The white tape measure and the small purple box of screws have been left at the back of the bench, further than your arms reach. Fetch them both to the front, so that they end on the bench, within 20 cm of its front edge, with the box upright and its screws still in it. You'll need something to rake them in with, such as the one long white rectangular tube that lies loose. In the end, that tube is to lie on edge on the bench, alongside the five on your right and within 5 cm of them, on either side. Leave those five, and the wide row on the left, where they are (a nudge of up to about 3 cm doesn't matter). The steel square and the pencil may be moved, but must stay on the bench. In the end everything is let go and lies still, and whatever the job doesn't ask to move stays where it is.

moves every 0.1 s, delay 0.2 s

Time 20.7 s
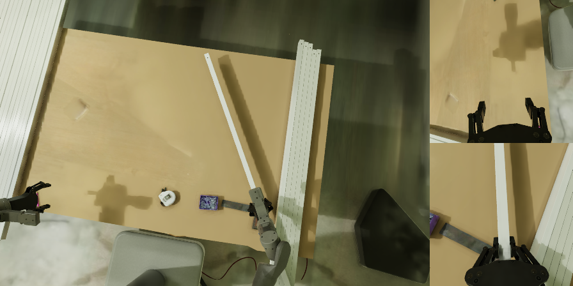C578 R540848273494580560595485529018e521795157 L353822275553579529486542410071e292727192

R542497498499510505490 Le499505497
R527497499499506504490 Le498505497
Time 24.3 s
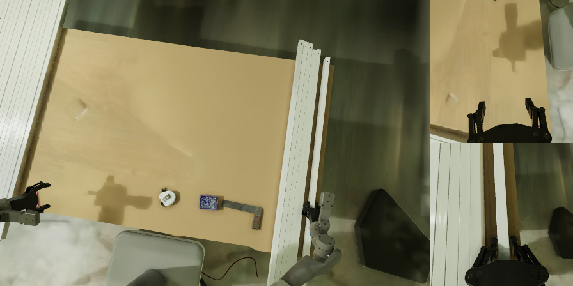C578 R593861269511581558598500482025e527790179 L353822275553579529486542410071e291729191

hold
R499488495503500500500
R498475492506500499500
R500462487509500498500
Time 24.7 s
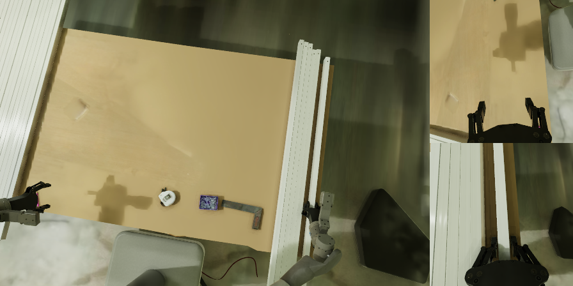C578 R592860269510579560598501482024e526790176 L353822275553579529486542410071e291729191

R501454484511500497500
R502453483511500497526
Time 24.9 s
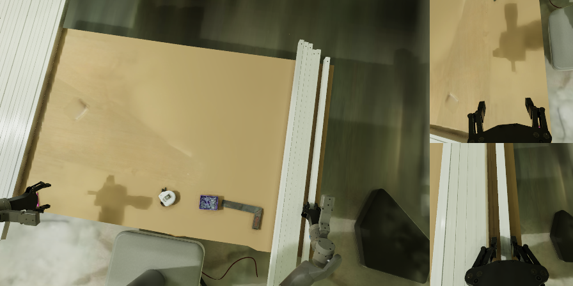C578 R591852267511575565598501482024e526792170 L353822275553579529486542410071e291729191

R500456484510500497526
R500476491505500498517
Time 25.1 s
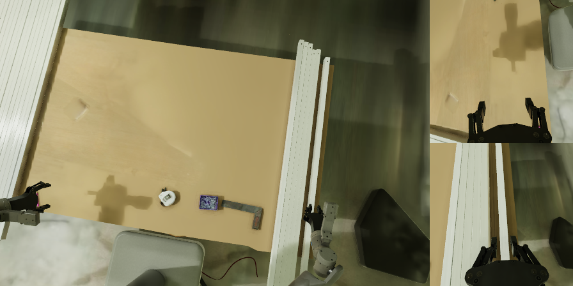C578 R591842264512569571598501483033e525793162 L353822275553579529486542410071e291729191

R500494496
hold
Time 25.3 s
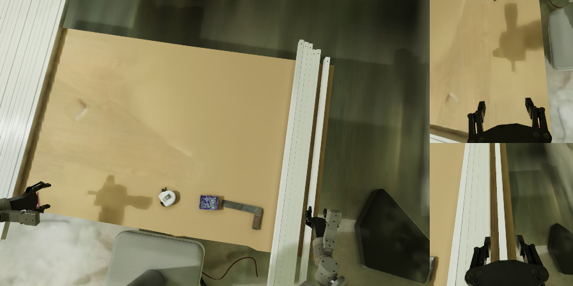C578 R591837262513566574598500483048e524793159 L353822275553579529486542410071e291729191

hold
hold
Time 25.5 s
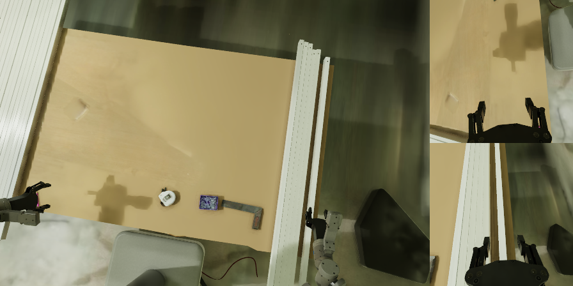C578 R591836262513566574598500483049e524793158 L353822275553579529486542410071e291729191

hold
hold
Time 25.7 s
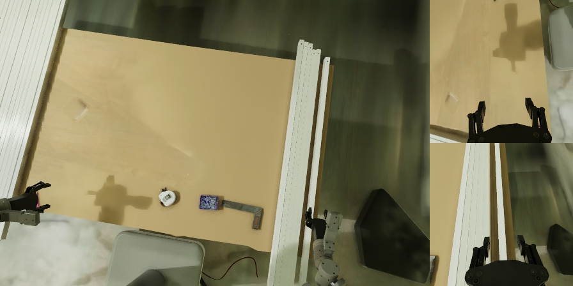C578 R591836262513566574598500483049e524793158 L353822275553579529486542410071e291729191

hold
hold
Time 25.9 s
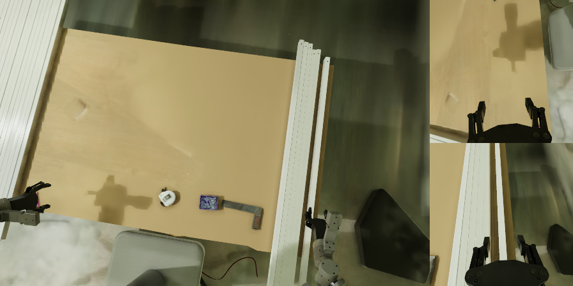C578 R591836262513566574598500483049e524793158 L353822275553579529486542410071e291729191

hold
hold
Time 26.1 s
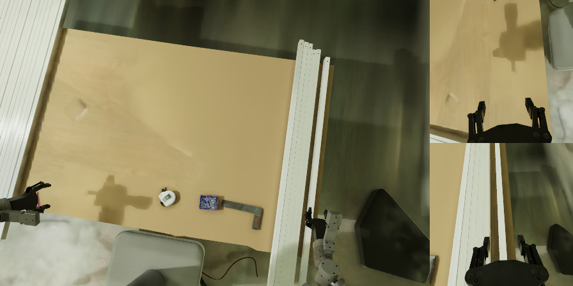C578 R591836262513566574598500483049e524793158 L353822275553579529486542410071e291729191

hold
hold
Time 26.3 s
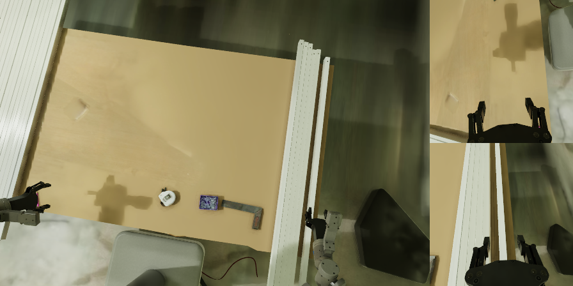C578 R591836262513566574598500483049e524793158 L353822275553579529486542410071e291729191

hold
hold
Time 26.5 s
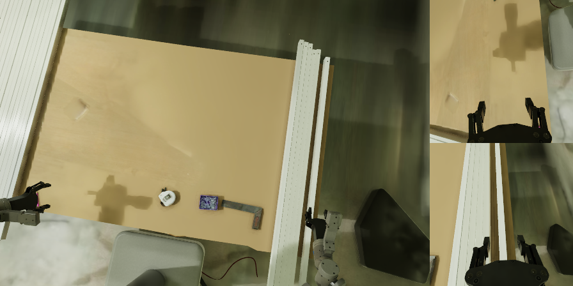C578 R591836262513566574598500483049e524793158 L353822275553579529486542410071e291729191

done
